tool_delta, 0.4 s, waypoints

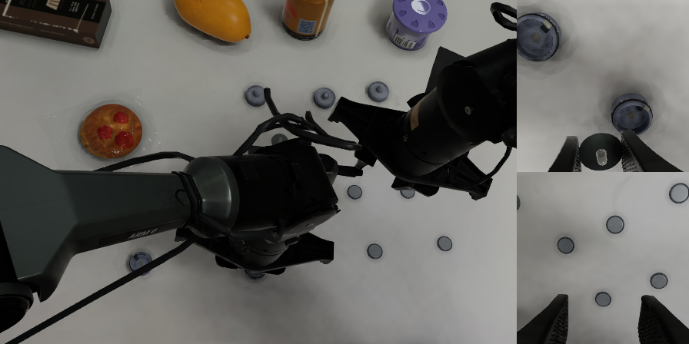R 193 565 250, -6 99 14, 89 12 -43, 37. L 51 661 171, -11 99 -1, 99 11 -10, 22. Camera 708, 10 92 39, 99 -10 0

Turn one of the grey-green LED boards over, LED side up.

R505493499503503499501 L462574506488503514494
